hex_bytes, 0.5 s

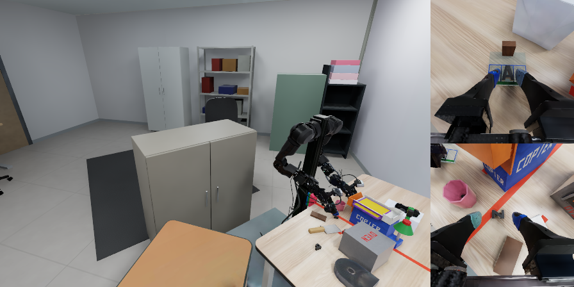R 684 796 920, 69 70 -16, -23 1 -97, 59. L 913 822 1041, 77 57 -29, -35 -1 -94, 31. Camera 843, 0 39 92, 100 0 0

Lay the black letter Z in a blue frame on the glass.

7F07FD7FF8047F27FA5CA8E18177798018027FEAB2
